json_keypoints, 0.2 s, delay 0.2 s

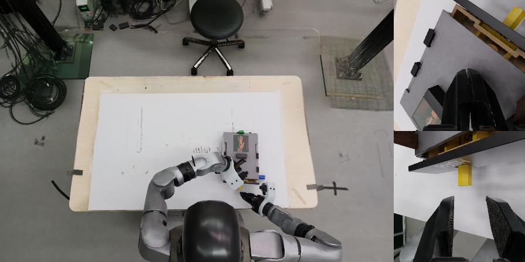R 155 -153 56, 51 58 -64, -4 -73 -69, 29. L 241 -134 84, -2 -62 -79, -46 70 -54, 0. Camera 65 38 1115, 31 -1 -95, -1 -100 1
{"right": {"points": [93.5, -221.8, 132.5, 156.0, -135.0, 72.8, 154.2, -170.6, 39.2]}, "left": {"points": [243.0, -60.2, 178.4, 236.4, -127.1, 78.5, 245.6, -141.2, 89.3]}}

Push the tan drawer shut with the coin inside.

{"right": {"points": [86.9, -230.7, 144.5, 150.7, -143.6, 86.6, 148.7, -179.4, 51.9]}, "left": {"points": [244.1, -57.0, 198.2, 237.6, -126.7, 100.3, 246.6, -140.5, 111.5]}}
